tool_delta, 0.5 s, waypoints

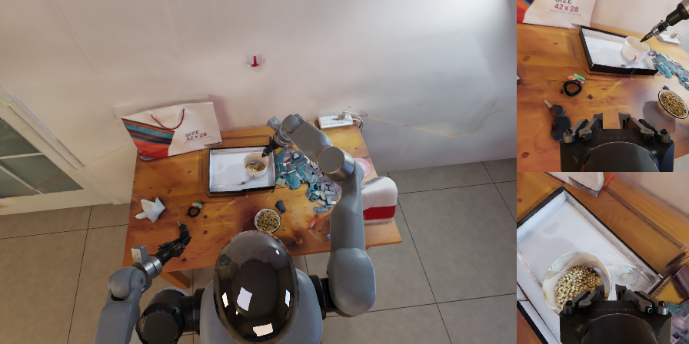R -4 1225 792, -40 91 14, 62 15 77, 18. L -310 1153 362, 40 61 68, 91 -37 -20, 25. Camera 1303, -2 87 49, 100 3 0

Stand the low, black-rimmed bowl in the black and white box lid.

R441485415514519462501 L482591580483485456495
